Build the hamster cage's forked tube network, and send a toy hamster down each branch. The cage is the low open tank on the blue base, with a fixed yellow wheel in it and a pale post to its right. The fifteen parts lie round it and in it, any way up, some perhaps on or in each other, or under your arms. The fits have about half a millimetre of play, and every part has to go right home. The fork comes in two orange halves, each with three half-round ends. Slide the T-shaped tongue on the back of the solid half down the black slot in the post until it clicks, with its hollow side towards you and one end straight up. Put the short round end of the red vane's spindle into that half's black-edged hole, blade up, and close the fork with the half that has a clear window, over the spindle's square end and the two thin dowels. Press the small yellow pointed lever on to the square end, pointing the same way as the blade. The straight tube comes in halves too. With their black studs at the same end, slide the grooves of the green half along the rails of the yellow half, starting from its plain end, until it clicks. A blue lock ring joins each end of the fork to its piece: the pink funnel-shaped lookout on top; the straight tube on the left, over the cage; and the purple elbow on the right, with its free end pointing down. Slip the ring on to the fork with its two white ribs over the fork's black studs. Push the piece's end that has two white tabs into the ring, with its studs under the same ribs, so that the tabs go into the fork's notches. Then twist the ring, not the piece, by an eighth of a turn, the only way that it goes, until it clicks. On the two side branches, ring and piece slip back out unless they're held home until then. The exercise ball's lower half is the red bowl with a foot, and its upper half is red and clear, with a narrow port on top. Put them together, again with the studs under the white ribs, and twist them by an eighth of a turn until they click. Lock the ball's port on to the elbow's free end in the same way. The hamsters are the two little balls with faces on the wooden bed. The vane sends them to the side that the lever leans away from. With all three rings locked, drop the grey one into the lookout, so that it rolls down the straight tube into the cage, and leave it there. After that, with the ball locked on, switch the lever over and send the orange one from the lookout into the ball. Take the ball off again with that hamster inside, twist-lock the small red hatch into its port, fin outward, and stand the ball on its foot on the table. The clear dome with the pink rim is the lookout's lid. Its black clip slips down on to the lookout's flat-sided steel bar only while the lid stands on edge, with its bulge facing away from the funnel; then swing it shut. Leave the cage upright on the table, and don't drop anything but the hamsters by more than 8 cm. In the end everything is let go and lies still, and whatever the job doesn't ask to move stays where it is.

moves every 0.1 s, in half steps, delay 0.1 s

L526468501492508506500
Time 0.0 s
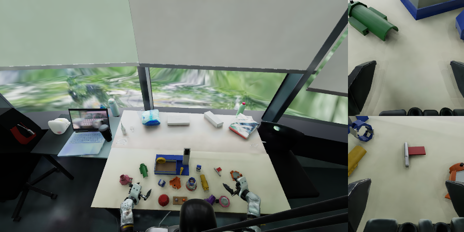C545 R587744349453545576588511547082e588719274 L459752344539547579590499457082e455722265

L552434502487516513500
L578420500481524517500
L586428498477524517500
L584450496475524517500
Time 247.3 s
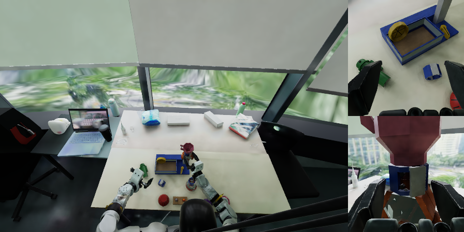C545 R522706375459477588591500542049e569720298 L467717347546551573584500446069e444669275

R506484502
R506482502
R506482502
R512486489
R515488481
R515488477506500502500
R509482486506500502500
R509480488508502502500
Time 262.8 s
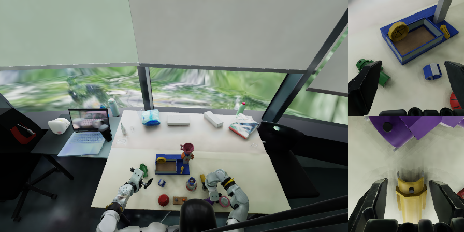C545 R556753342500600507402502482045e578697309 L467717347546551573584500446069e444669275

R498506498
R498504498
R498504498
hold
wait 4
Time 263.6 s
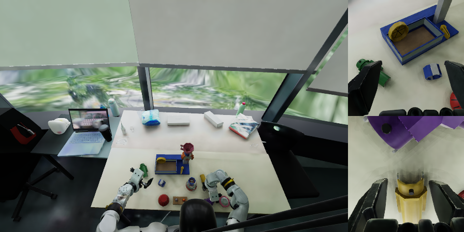C545 R556754342500600507402502482045e578697309 L467717347546551573584500446069e444669275

R498504498
R494506496
R494506498
R496502500
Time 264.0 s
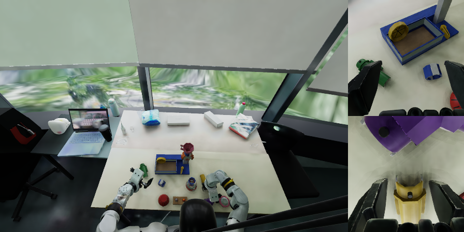C545 R556754342500600507402502482045e578697309 L467717347546551573584500446069e444669275

R498502498498500500460
R500502498498500500460
R500502498498500500468
R500502498500500500468
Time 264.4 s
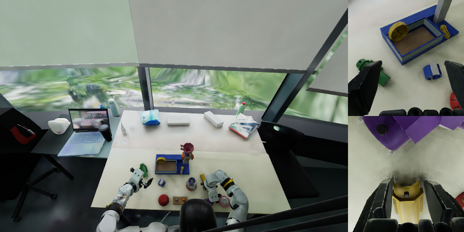C545 R556754342501600507402502482033e578698309 L467717347546551573584500446069e444669275

R500502498500500500468
hold
hold
hold
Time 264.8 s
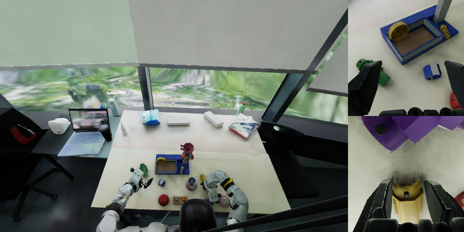C545 R555754342501600508402502481033e578698309 L467717347546551573584500446069e444669275

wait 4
R498504496498502502490
R496508492
R496508492
R496506494
R498504496
R502502498498500500490
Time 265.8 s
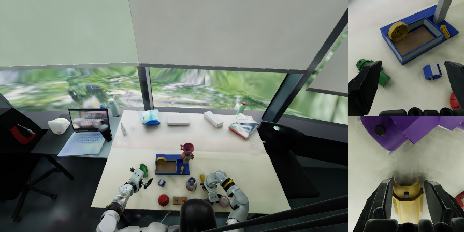C545 R555754342501600509402502482033e578698308 L467717347546551573584500446069e444669275

hold
hold
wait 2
R500502498498500500514
R500502498498500500512
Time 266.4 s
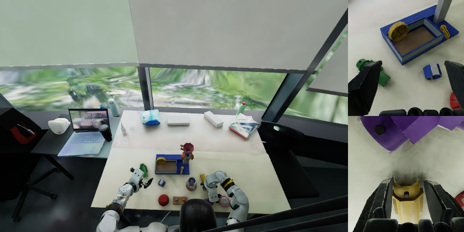C545 R555754342500600508402502482033e578698308 L467717347546551573584500446069e444669275

R500502498498498500509
hold
hold
hold
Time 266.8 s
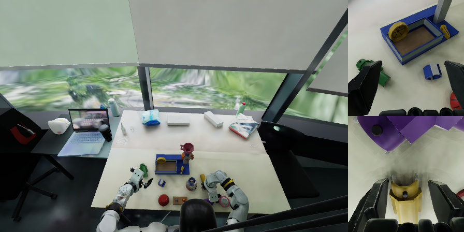C545 R555754342499600508402500482043e579698308 L467717347546551573584500446069e444669275

R504494496512492503500
R508486492524484509500
R502486494520484507500
R492486502512490503500
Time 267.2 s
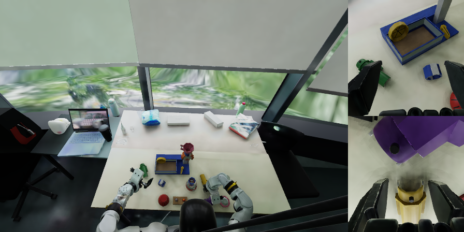C545 R557754340497599514403500477043e582698305 L467717347546551573584500446069e444669275

R488488511506496504500
R494492508
R496492508
R496492506
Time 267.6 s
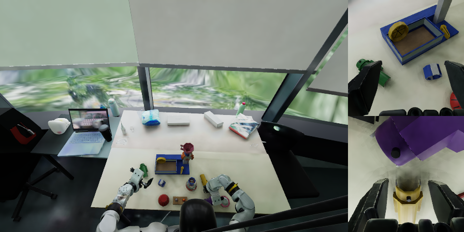C545 R556754340495599516403499474043e584698304 L467717347546551573584500446069e444669275

R496494506
R496494506
R498494506
R498492506
R496494506
R496494506
R498494506
R498494506
R496492506
R498492506
R498492506
R498494506
R498494506
R498494506
R498492506
R498492506
R496494506
R498494506
R498494506
R496498508
R496504510504502500500
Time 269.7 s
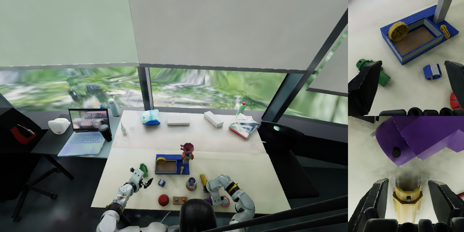C545 R556754340495599516403499474043e584698304 L467717347546551573584500446069e444669275

R496506510
R496504508
R498502504
hold
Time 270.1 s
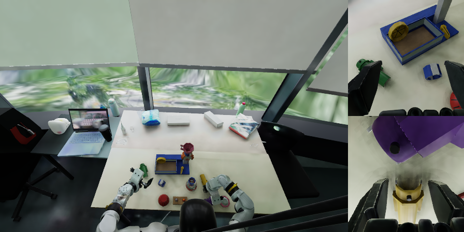C545 R556754341495598518403500475043e583699304 L467717347546551573584500446069e444669275

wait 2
R496502502
R496500504
R496500504
R496500502
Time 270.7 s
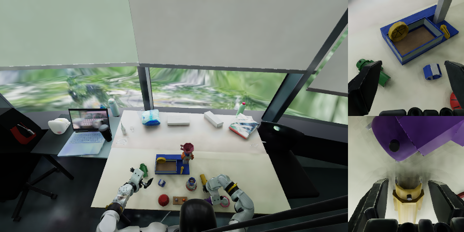C545 R556754341495598518403500475043e583699304 L467717347546551573584500446069e444669275

R496500502500500500460
R496500502500500500460
R494500500500500500471
R494500500500498500472
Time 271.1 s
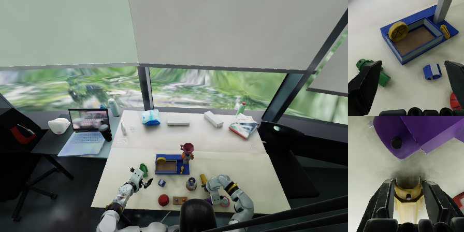C545 R556754342496598518403500475029e583699304 L467717347546551573584500446069e444670275

R494500500500498502472
R494500498
R494500500
R494500498
R496500498
R494500500
R496500500
R496500500
R496500498
R496486498 L492516510500482500494
R496470498 L485532523500468498494
R494448498 L483542527500458498500
R494432500 L481544529500456498500
R494452498 L481542529500454498500
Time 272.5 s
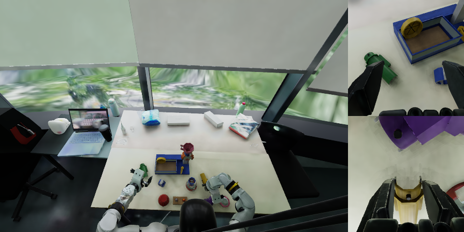C545 R556749342496598518403501475029e584696305 L464722351532551580593501463064e443673277

R494478496 L481544529500454498500
R496494498 L481542527500454498500
R498494502 L481542525502456498500
R498494502 L479542527502454498500
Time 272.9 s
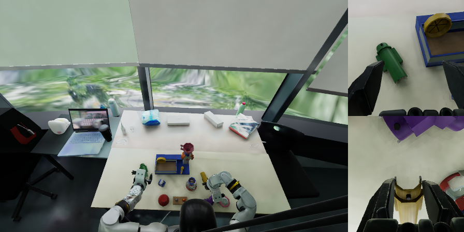C545 R556745341495598518403500474029e584694305 L462731356509551586599500489064e442680283

R496494502 L475540527502454500500
R498494502 L481524519500470500500
R498494502 L483518517502474502500
R496494502 L485518519502472500500
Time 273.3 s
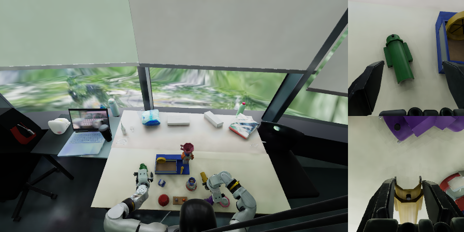C545 R556745341495598517403500474029e584694305 L459738360490551585599500512064e443689288

R496494502 L489520519502474498500
R496494502 L489510513502480500500
R496494502 L491506512502484500500
R496494502 L497504512502486500500
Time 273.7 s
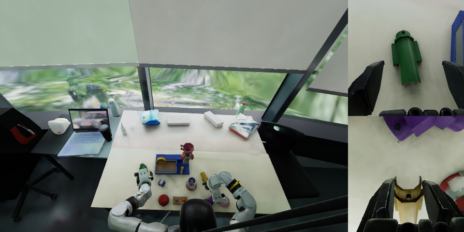C545 R556745341495598517403500474029e584694305 L456742362478552583596500526064e444694292

R498494502 L497506514502488500500e508530506
R498494504 L497504514504488500500e508530504
R498494504 L497500516504488502500
R498494504 L497496518506488502500
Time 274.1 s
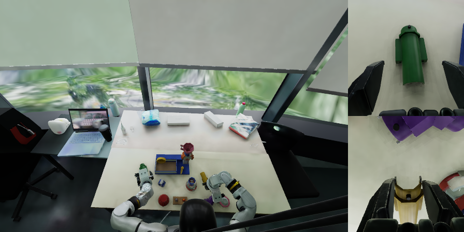C545 R556745341495598517403500474029e584694305 L455745363470552580594499535064e446698293

R498496502 L501498512504494502500
R498494502 L502492510
R498494502 L504488508
R498496502 L508488508
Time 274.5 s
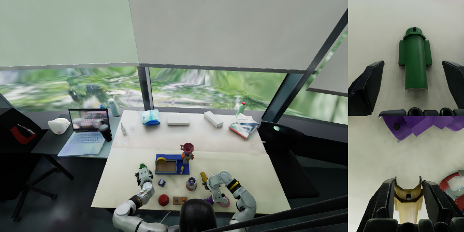C545 R556745341495598517403500474029e584694305 L454746364466552578592500540064e447700294

R498496502 L508488508
R498494504 L508488508
R498494504 L508488508
R500496502 L508488508
R500496502 L508490508
R498496502 L508490508
R498496502 L508490508
R498496502 L508490508
R498496502 L508490508
R498496502 L506492506
R500496502 L504494504
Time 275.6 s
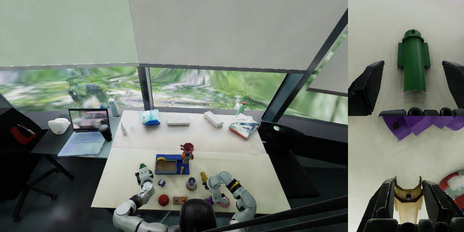C545 R556745341495598518403500474029e584694305 L454745365466551579592500539064e447700294

L504496502
hold
hold
hold
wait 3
